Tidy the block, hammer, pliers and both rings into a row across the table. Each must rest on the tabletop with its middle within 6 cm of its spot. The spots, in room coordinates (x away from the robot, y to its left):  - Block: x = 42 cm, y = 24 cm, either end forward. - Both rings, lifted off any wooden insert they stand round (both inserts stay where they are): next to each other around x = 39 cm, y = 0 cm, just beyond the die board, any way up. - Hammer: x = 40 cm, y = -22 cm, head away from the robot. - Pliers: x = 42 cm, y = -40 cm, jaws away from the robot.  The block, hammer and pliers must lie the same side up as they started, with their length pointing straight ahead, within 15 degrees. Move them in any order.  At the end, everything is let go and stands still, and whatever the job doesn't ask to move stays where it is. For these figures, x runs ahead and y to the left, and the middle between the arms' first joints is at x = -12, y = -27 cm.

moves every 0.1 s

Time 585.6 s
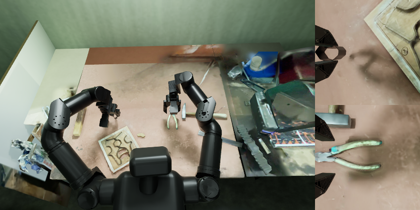C556 R518774416500600500400500499061e553697356 L419772410500597525400498509027e389669335

L449500489500486497490e476497478
L480499495500494498490e490498490
L496499500
hold
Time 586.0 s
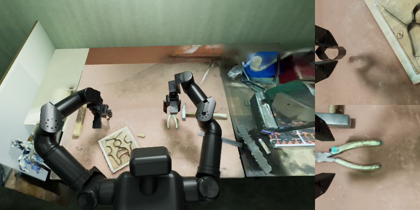C556 R518774416500600500400500499061e553697356 L410772409500597525400500500027e384668331

hold
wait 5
L501506500
L500511500
L500515499
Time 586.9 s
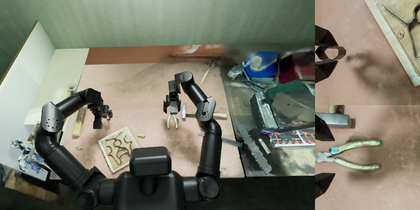C556 R518774416500600500400500499061e553697356 L410774409500597525400500500027e384669332

L500516498
L500516498
L500516498
L499516499
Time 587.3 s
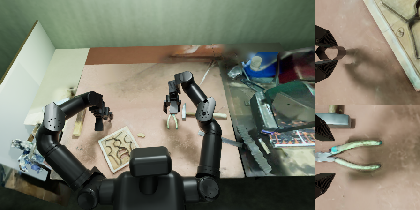C556 R518774416500600500400500499061e553697356 L410779409500597525400500500027e384671333

L499516498
L499513499
L500511499
L500507499500500500515
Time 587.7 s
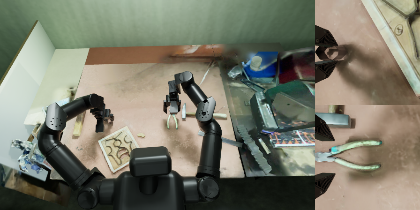C556 R518774416500600500400500499061e553697356 L410785409500597525400500500027e384674334

L500503500501500500515
L500500500501500500513
L499500499500500500506
hold
